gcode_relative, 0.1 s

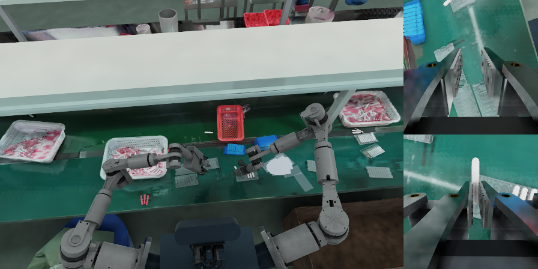R 431 -216 60, 37 10 -92, 28 -96 1, 7. L 414 -40 168, 13 -41 -90, -94 25 -25, 21. Camera -144 17 1295, 56 -4 -83, -8 -100 -1

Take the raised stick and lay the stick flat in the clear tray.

T1 G91 G1 X-3.2 Y-11.2 Z-8.2 A-0.2 B1.1 C-3.8 S2.7
T2 G91 G1 X0.0 Y0.0 Z0.0 A0.0 B0.0 C0.0 S22.0
